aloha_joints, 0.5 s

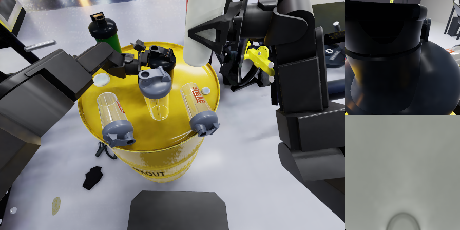R joints -35 14 15 -101 -63 35 65, 561 -19 315, 31 93 -21, 95 -31 0, 72. L joints 56 -19 -54 34 5 -71 40, 654 74 92, 4 -98 -19, -100 -4 0, 82. Torso joints 20. Base. Camera 218 29 501, 51 2 -86, 2 -100 -1
[0.981, -0.336, -0.951, 0.600, 0.080, -1.247, 0.700, 0.82, -0.618, 0.240, 0.260, -1.767, -1.108, 0.608, 1.135, 0.72, 0.020, 0.000, 0.000, 0.000]

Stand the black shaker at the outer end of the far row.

[0.970, -0.338, -0.903, 0.654, 0.288, -1.243, 0.436, 0.76, -0.618, 0.240, 0.260, -1.767, -1.108, 0.608, 1.135, 0.67, 0.020, 0.000, 0.000, -0.001]
